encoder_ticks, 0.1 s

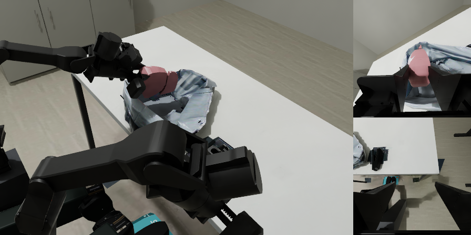R joints -43 104 127 -89 -22 -38, 322 -462 239, 53 2 -85, 1 -100 -2, 86. L joints -22 102 85 -11 -22 16, 513 114 179, 90 5 -44, -16 -89 -42, 30. Camera 58 -688 742, 45 62 -64, 81 -59 0
1560,3234,3493,1037,1798,1614,86,1799,3210,3019,1918,1793,2233,30

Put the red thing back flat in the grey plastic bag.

1560,3234,3493,1037,1798,1614,86,1802,3209,2990,1947,1792,2233,0
